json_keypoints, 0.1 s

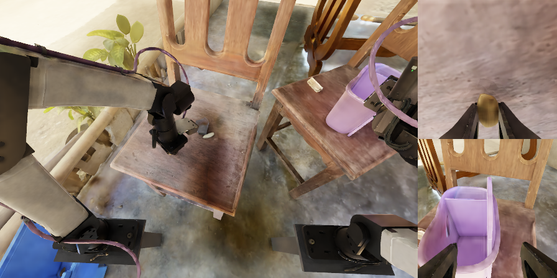R 298 -420 741, 66 -70 -27, -73 -69 1, 52. L 250 152 531, -4 3 -100, -68 -73 1, 16. Camera -5 16 1034, 51 3 -86, 3 -100 -2
{"right": {"points": [218.3, -336.1, 773.1, 323.8, -395.3, 740.1, 271.3, -445.1, 741.0]}, "left": {"points": [254.9, 148.8, 650.6, 237.6, 139.3, 530.9, 261.8, 165.4, 530.6]}}

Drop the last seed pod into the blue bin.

{"right": {"points": [218.4, -336.2, 773.2, 324.2, -395.1, 740.2, 271.0, -445.4, 741.1]}, "left": {"points": [258.1, 147.1, 668.3, 247.3, 137.2, 548.3, 267.1, 158.7, 548.3]}}
